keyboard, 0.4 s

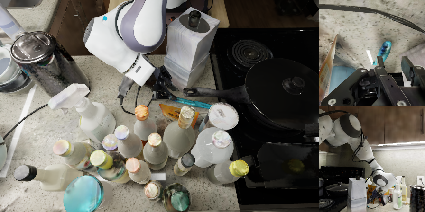R 52 552 328, 66 74 -8, 13 -1 99, 34. Camera 592, 0 90 45, 100 0 0

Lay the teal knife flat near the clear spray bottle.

> d7 f9 s2
